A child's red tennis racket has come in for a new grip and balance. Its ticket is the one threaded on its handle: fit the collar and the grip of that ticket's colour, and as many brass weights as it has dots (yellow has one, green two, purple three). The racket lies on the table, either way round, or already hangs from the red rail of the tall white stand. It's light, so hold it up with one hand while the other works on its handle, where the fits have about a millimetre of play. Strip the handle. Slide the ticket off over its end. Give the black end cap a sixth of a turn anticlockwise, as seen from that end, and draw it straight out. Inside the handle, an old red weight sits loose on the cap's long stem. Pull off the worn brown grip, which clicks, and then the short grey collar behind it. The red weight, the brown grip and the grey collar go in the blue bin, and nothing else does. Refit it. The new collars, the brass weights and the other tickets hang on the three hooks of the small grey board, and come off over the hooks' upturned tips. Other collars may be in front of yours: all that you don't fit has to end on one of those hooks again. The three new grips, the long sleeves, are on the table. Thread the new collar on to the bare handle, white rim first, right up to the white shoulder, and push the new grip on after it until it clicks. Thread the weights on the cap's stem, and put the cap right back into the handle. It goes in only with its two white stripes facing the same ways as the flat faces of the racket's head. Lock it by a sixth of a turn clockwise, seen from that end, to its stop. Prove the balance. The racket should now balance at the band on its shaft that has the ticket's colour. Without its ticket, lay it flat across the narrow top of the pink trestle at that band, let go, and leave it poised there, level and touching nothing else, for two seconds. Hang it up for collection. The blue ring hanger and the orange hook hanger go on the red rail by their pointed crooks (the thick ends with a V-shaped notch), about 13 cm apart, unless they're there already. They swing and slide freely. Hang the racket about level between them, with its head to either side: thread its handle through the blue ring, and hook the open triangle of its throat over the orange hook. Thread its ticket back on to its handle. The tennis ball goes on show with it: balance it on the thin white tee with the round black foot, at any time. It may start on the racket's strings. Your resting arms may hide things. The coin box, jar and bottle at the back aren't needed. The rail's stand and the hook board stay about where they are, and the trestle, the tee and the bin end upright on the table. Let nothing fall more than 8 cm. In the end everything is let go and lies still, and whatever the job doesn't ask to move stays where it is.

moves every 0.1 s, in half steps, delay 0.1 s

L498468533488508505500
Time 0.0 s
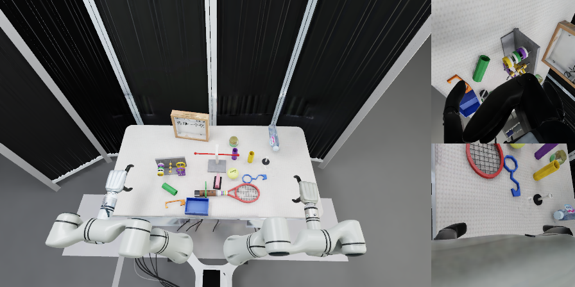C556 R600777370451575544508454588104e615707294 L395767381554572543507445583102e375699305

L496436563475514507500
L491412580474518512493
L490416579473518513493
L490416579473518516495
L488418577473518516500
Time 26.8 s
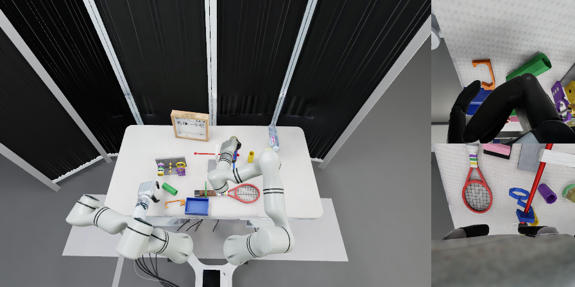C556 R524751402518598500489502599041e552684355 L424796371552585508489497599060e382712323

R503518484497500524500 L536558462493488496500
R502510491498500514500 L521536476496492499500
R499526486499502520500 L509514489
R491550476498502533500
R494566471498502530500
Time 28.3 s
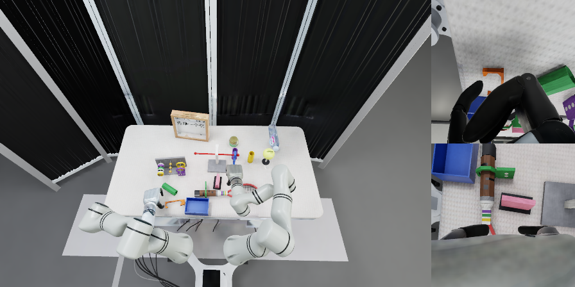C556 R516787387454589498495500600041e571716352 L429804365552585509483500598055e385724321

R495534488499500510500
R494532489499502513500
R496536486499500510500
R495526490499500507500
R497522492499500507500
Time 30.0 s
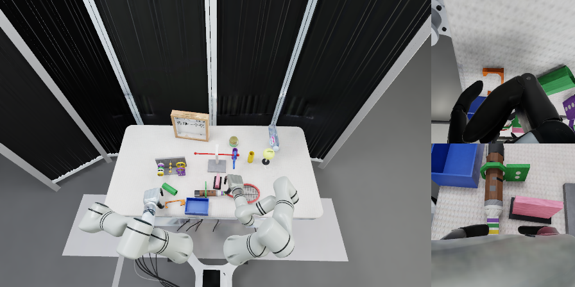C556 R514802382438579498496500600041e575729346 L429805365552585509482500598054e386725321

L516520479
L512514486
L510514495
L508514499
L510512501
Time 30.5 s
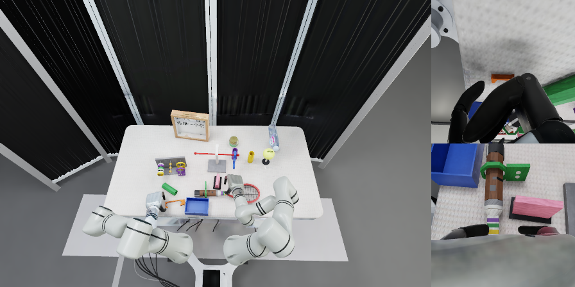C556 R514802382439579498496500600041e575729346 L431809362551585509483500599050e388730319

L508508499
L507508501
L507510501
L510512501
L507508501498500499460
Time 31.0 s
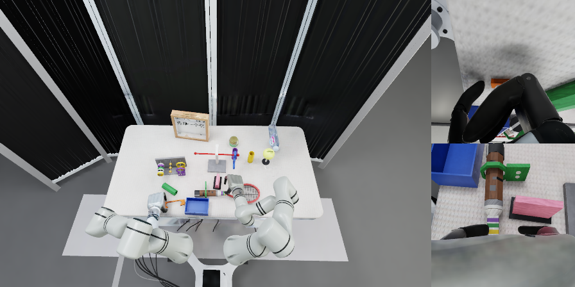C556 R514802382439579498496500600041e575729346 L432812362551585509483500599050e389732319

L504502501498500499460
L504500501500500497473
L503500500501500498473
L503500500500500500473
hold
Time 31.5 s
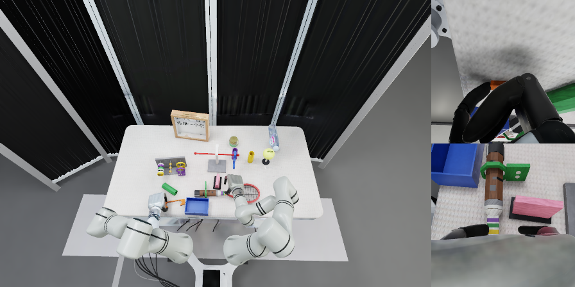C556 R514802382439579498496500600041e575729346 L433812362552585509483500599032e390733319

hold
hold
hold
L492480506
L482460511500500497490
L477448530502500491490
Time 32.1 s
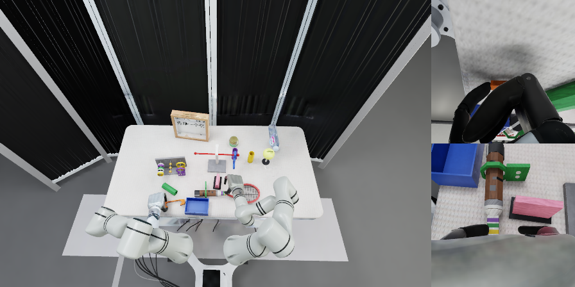C556 R514802382439579498496500600041e575729346 L432810362552585508483501599032e388730319

L479446540502500486490
L486466528501502493490
L494490510
hold
hold
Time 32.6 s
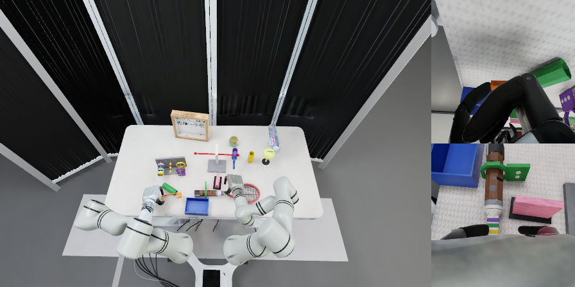C556 R514802382439579498496500600041e575729346 L429802368558581508483502599032e383718322

hold
L499470534508496485490
L499440565512494471490
L493426578516494469490
L494428577516494469490
L492432576515494471490
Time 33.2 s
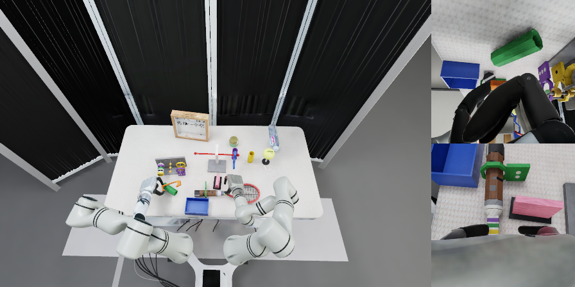C556 R514802382439579498496500600041e575729346 L430791380573566518478498598032e380709322

L492432576515496471490
L498432575515494471490
L501434575515494471490
L516442573515492471490
L527452569514488472490
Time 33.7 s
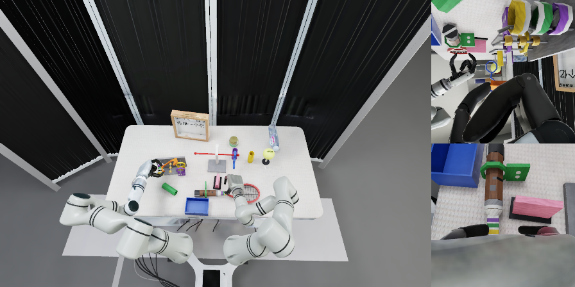C556 R514802382439579498496500600041e575729346 L430774399587538530470493595032e379702322

L550472555511486472490
L558488543508486478490
L559494533507488480490
L561502527504486483490
L567512521502486486490
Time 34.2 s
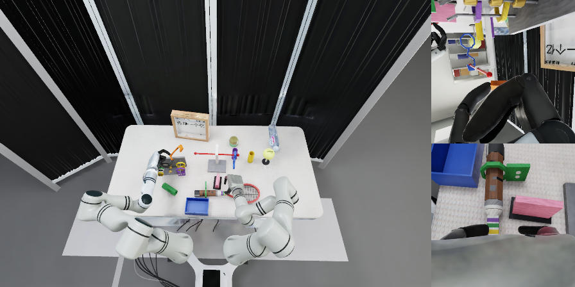C556 R514802382439579498496500600041e575729346 L443768411589517543458492590032e386713329

L572514518502486486490
L543508511502490491490
L545510510502490491490
L553514515502486491490
L576518513501488487490
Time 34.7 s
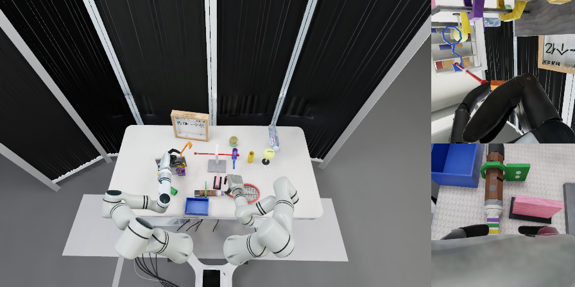C556 R514802382439579498496500600041e575729346 L456771415584508553447495585032e398728335

L546512508499492492490
L544512507501496490490
L553514515503494487490
L573516513503494484490
L547510507501496490490
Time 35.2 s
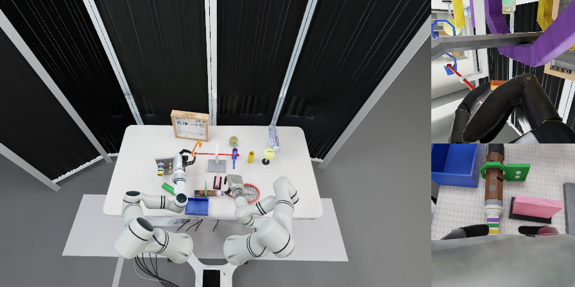C556 R514802382439579498496500600041e575729346 L471775419581498559441500581032e413738339

L541510504502506486490
L542510510503512481490e514494512
L547514507502514483490e515492513
L524508505501508493490
L519506503504514490490
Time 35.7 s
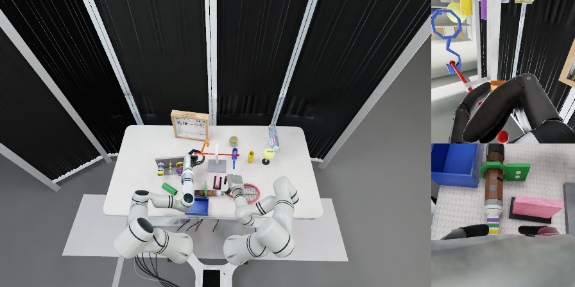C556 R514802382439579498496500600041e575729346 L482777421583486554447507584032e420740341

L523506501504522483490
L511508502502518491490
L509506502502520491490e482482508
L511504502503526484490e482482508
L506506502504518493490
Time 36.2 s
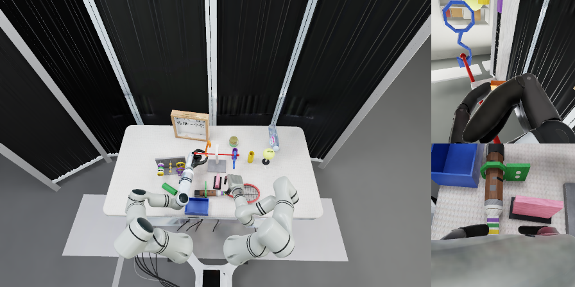C556 R514802382439579498496500600041e575729346 L487778421588472538464512592032e417738341

L506508500504518493490
L511506499505526486490
L506508500502520494490
L506508500504520495490
L511504499505526486490
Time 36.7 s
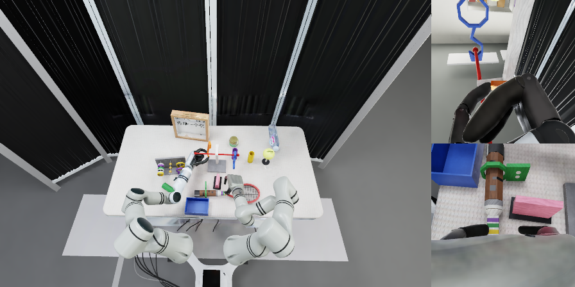C556 R514802382439579498496500600041e575729346 L489778421589460521482512598032e415736341

L510510498504518495490
L510510495503508503490
L504502498
hold
hold
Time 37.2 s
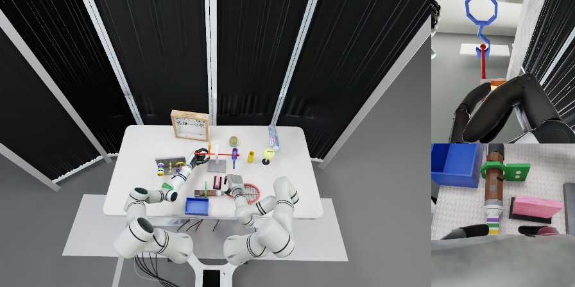C556 R514802382439579498496500600041e575729346 L491779421589456512492511599032e417737342

hold
L506504481500506503490
L511508467500510503490
L508506473500508503490
L504506480504504501490
L503506481510502501490
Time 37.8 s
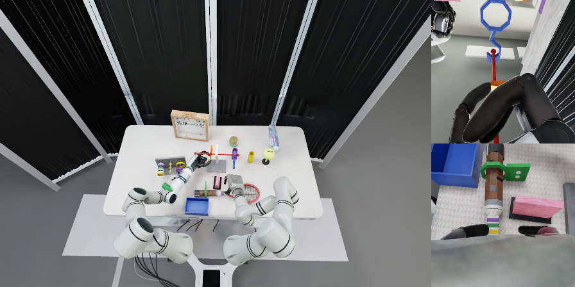C556 R514802382439579498496500600041e575729346 L493780416590457507498510599032e416737342

L504510480510500501490
L503506484506500500490
L501508493
L499512502503500500490
L499512502
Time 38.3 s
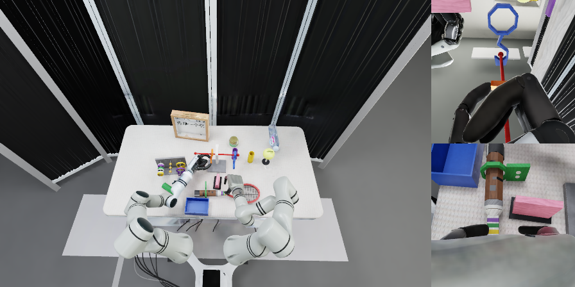C556 R514802382439579498496500600041e575729346 L493782413590457504498505600032e418740339

L504512498503500500490
L503512500
L503510500
L501504498502502501537
L501500498502502501537
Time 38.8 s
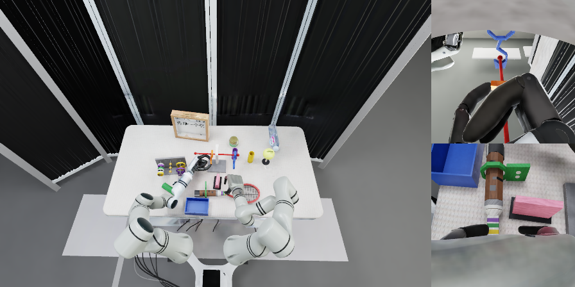C556 R514802382439579498496500600041e575729346 L493785414590457503498503600033e422743338

L500500500502500501526
L499498502501500498506
hold
hold
hold
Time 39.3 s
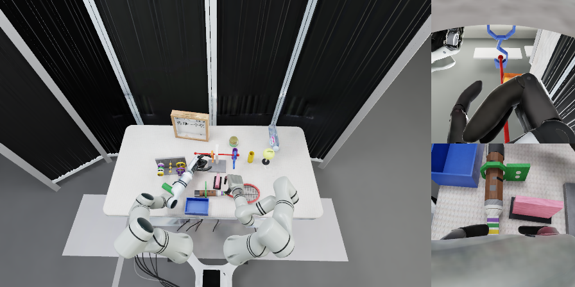C556 R514802382439579498496500600041e575729346 L493785414590457503498503600058e423743338

hold
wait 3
L484522491
L465542483
L472534457503500508500
L488508434509502514500
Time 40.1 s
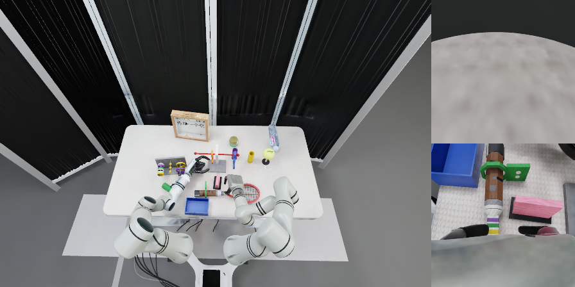C556 R514802382439579498496500600041e575729346 L489790411591458502499502600058e423745335

L489492443508502507500
L485484447509502511500
L489476440511504518500
L489468440510504516500
L478446465507502525500
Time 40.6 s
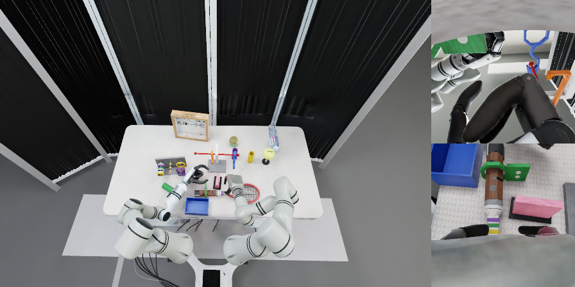C556 R514802382439579498496500600041e575729346 L488787394596471494503492600058e409740333

L472426486504500532500
L462406520499496534500
L463404537494494534500
L465396549494494534500
L467398550494496534500
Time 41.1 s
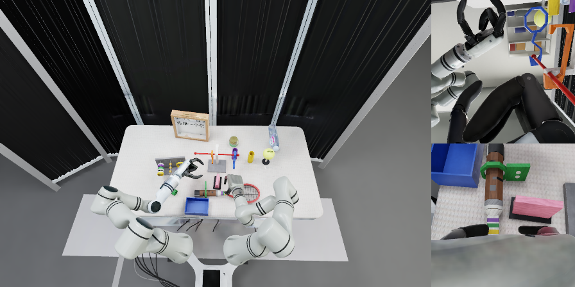C556 R514802382439579498496500600042e575729346 L482767395600503496505492600058e394715337

L467396553494496534500
L468396555494494537500
L470398559497494537500
L472400563498492536500
L475410574502490537500
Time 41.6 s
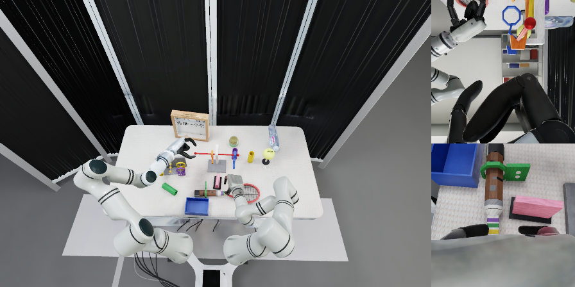C556 R514802382439579498496500600042e575729346 L474743409594535499502499600058e400672340

L480416584507488535500
L492444564507490522500
L500468543508492509500
L498490527503494508500
L497490524503496508500
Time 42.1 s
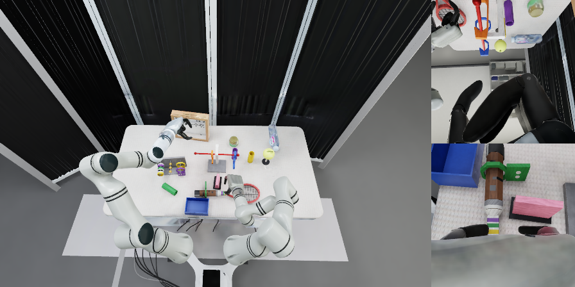C556 R514802382439579498496500600042e575729346 L470729425583556509494493600058e415654337

L499490520503498505500
L501496514502498504500
L499496513502498504500
L499496513502498504500
L499494513502496504500
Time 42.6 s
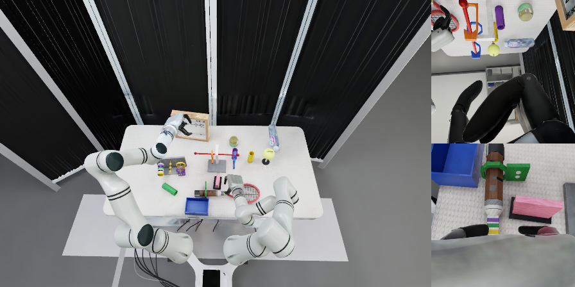C556 R514802382439579498496500600042e575729346 L469727429580559512492490599058e419653338

L501496511
L499496507
hold
hold
hold
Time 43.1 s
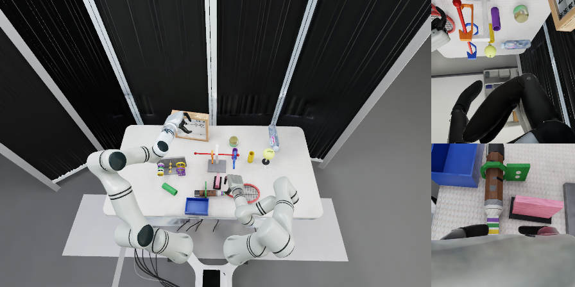C556 R514802382439579498496500600042e575729345 L469726431578560514491489599058e421653339

hold
R495512493
R493524486500502500500
R493526483
R495518490
R497514495
R498514493
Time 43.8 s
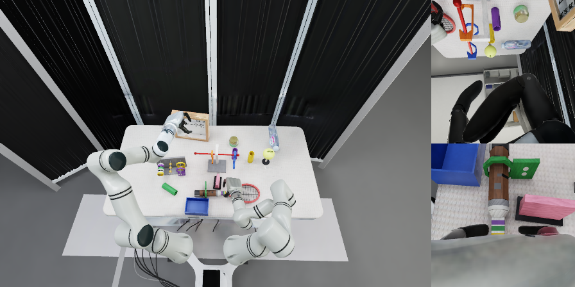C556 R512806380439579498497500600042e573733344 L469726431578560514491489599058e421653339

R497514492
R497512495
R497512495
R498510496
R500506497500500500460
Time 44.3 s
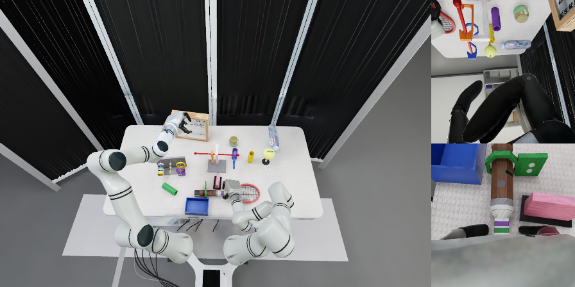C556 R511810378439579498497500600042e571736343 L469726431578560514491489599058e421653339

R500502500500502500460
R500500500500502500484
R500500500500500500485
R500500500500500500485
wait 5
R505472504
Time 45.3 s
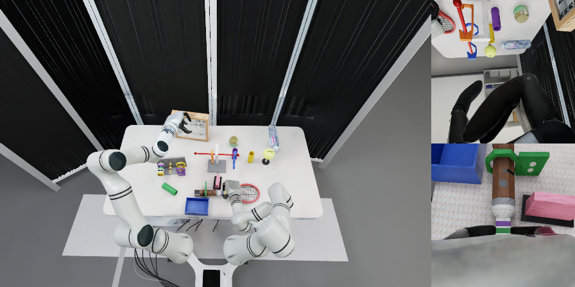C556 R511810378439579498497500600019e571736343 L469726431578560514491489599058e421653339

R508444509
R508422521
R508416521
R507410522500498500490
R506408524
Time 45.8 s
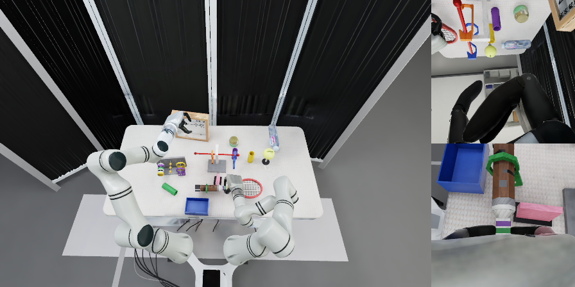C556 R513795380439579497497501600019e576725346 L469726431578560514491489599058e421653339

R508398531492492501490
R512394535483486498490
R516388543482484500490
R513390540480482501490
R512390547486486501490
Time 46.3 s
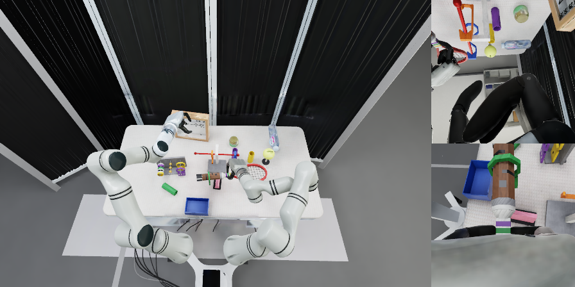C556 R517770388442579480486515598019e586694346 L469726431578560514491489599058e421653339

R506390551490490502490
R500398558502498501490
R496402565511506502490
R495414570523512498490
R493416578531516498490
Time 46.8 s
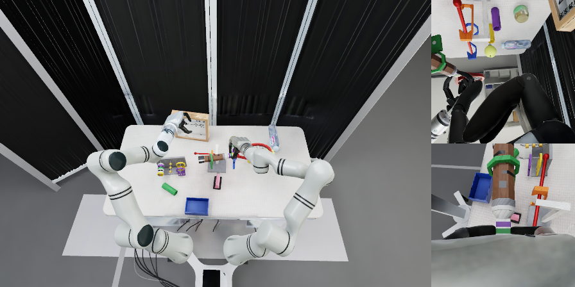C556 R519744403443580479484515598019e586669337 L469726431578560514491489599058e421653339

R495450546520508496490
R497482513506502500490
hold
hold
hold
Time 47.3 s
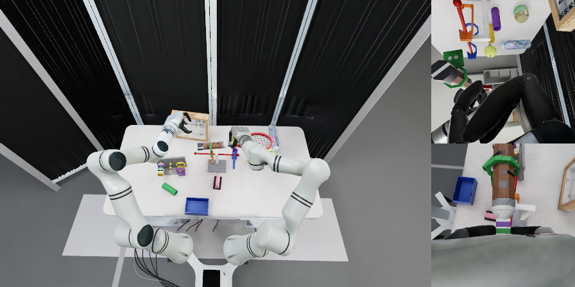C556 R519736411443582491490504599019e583668338 L469726431578560514491489599058e421653339

hold
hold
hold
hold
hold
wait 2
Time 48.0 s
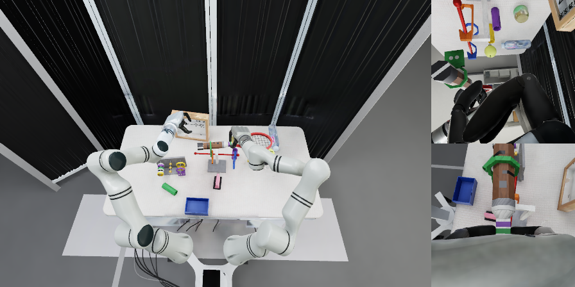C556 R519736411443582491490504599019e583668338 L469726431578560514491489599058e422652339

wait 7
L513496488498500514500
L525492474493500529500
L540484469492500530500
L536486471492498527500
L536490471491498529500
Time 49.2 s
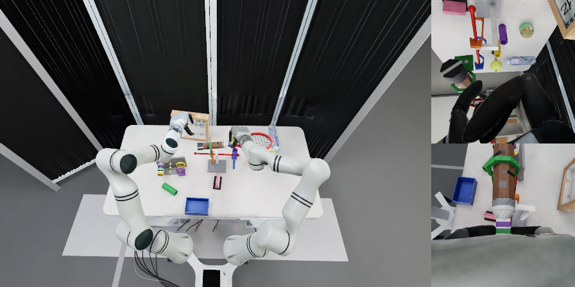C556 R519736411443582491490504599019e583668338 L473725426564576511493492599059e433647335

L536492471492498530500
L540496469492498527500
L539502468491498529500
L540504469491498529500
L545508467491498529500
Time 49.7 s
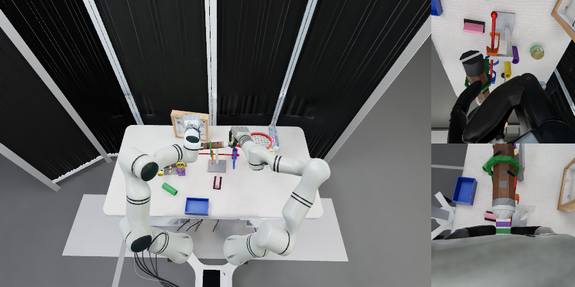C556 R519736411443582491490504599019e583668338 L481723419539592504494498600059e450645331

L543514469492498527506
L538516472492498525506
L528516477493498520505
L516510488496498510500
L514508491498500509510
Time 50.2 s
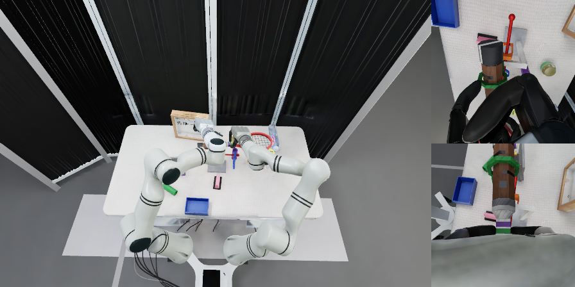C556 R519736411443582491490504599019e583668338 L490726413518598498493503600062e464651332

L512506489496500510509
L517508486496500510506
L515508489498498509500
L515508489498500509500
L512508489498500509500
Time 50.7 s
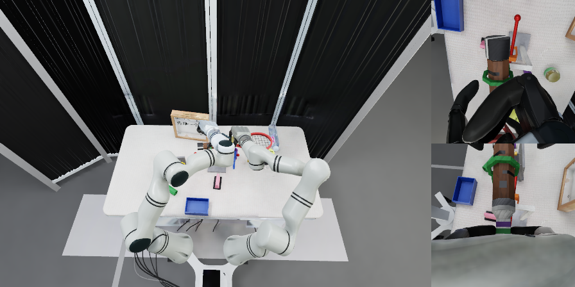C556 R519736411443582491490504599019e583668338 L493727411510599496492504600068e470655332

L512506489496500507500
L507504492
L504504495
hold
hold
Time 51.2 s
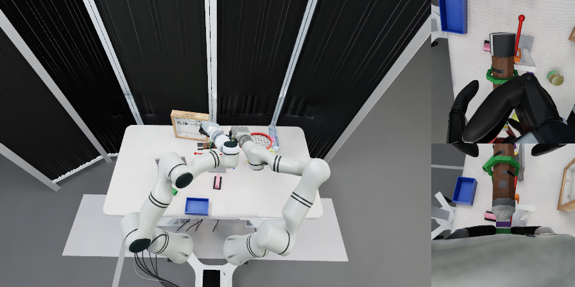C556 R519736411443582491490504599019e583668338 L494728409506600495492506599068e473658332

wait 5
L500514500
L503524500
L501528498
L500522500
L499514502
L499512502
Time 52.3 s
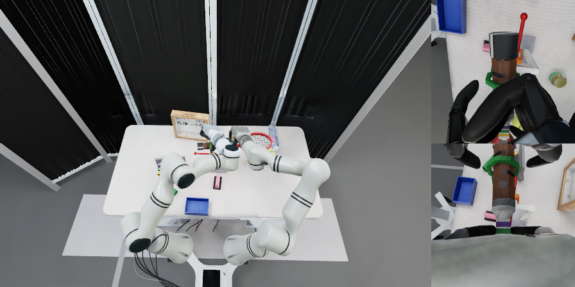C556 R519736411443582491490504599019e583668338 L495732409506600495492506599068e474659333

L497514500
L497516500
L497516500
L497514500
L497508500502500501460
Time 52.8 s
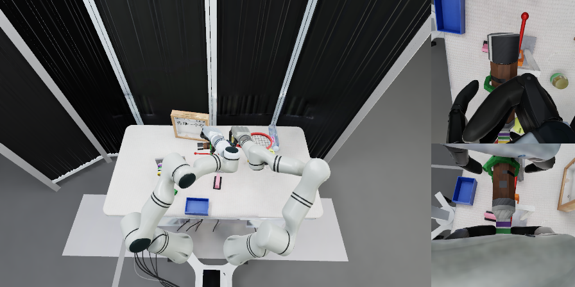C556 R519736411443582491490504599019e583668338 L495736409506600495492506599068e474660333

L499502502502500501460
L499500502499500502460
L499500502499500502460
L499500502500500500460
L497502500500500500460
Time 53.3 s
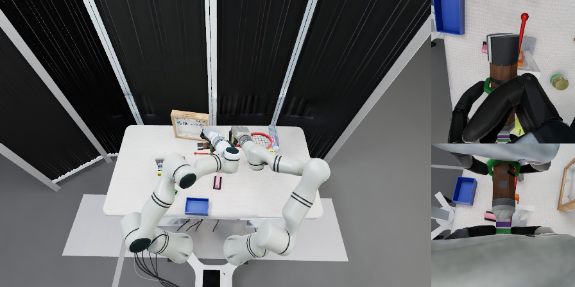C556 R519736411443582491490504599019e583668338 L495736409505600495492506599049e475661333

hold
hold
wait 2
L477496499
L454492497
L442492497
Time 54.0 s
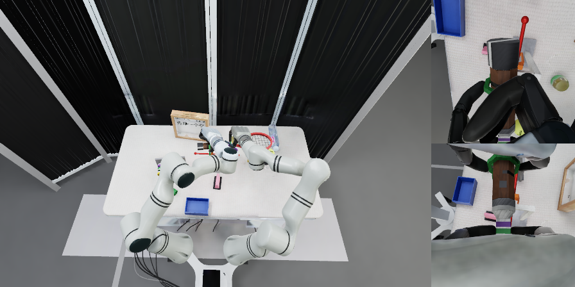C556 R519736411443582491490504599019e583668338 L492736408505600494492506599049e473659334

L444494497
L444498497
L444498497
L449504498504508498490
L453512502505518497490
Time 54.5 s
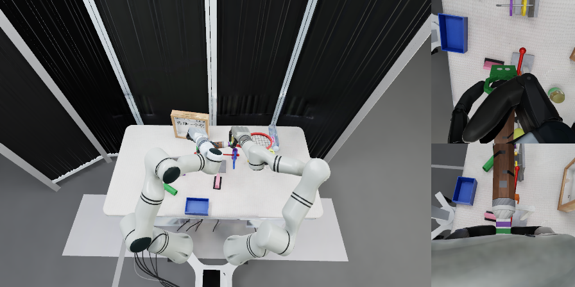C556 R519736411443582491490504599019e583668338 L478736407506600495492505600049e462652334

L459522504507528498490
L465526507511534496490
L466530505510538498490
L466532505508538499490
L465532507510538498490
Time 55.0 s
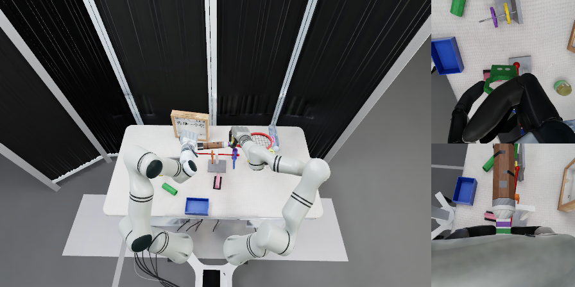C556 R519736411443582491490504599019e583668338 L469743409511599501519497598049e448649336

L465530507511538496490
L467530508511536496490
L468532506511536496490
L469532505511536496490
L469532505511536496490
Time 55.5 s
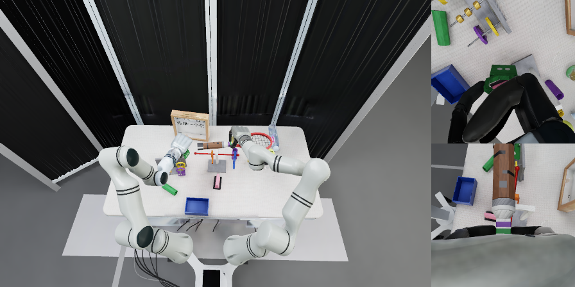C556 R519736411443582491490504599019e583668338 L461751410516599506550486585049e426658345

L473530506511536496490
L477534502511536496490
L484534497510536498490
L490534494508536499490
L501534490508538499490
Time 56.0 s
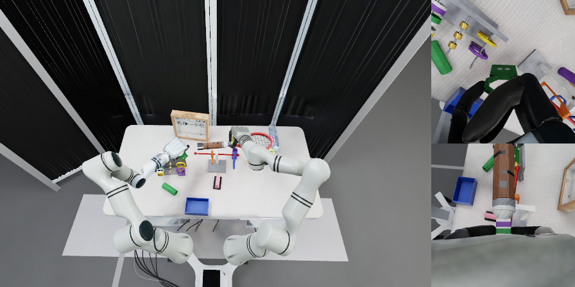C556 R519736411443582491490504599019e583668338 L456759411523597509574477563049e409671347

L506536487507540501490
L518534479506540502490
L527532476506538502490
L543530466505536504490
L553530461502534507490
